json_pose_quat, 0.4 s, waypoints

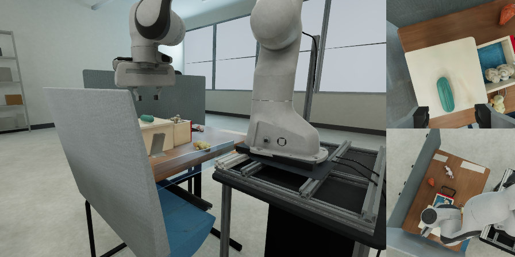R 349 192 187, -4 0 -100, -25 -97 0, 49. Camera -238 576 229, 68 -70 -22, -72 -70 0
{"arm": {"position": [0.349, 0.192, 0.187], "rotation": [0.000, 0.992, -0.124, -0.018], "gripper": 0.049}}

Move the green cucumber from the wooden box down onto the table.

{"arm": {"position": [0.341, 0.205, 0.188], "rotation": [0.002, 1.000, -0.019, 0.001], "gripper": 0.050}}
